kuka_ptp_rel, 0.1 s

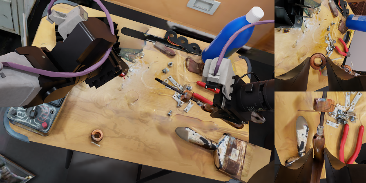R joints -22 95 72 -74 -29 -107, 271 -283 108, 8 50 -86, 99 -14 1, 19. L joints -39 88 45 4 -7 -76, 314 -45 106, 67 -40 -63, 34 -59 73, 29. Camera -1 2 698, 41 -15 -90, 17 -96 24

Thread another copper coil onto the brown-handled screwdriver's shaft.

R: GRIP(0.0)
L: PTP_REL {A1 0.60, A2 0.82, A3 -0.88, A4 3.65, A5 2.23, A6 -2.41}
L: GRIP(15.4)
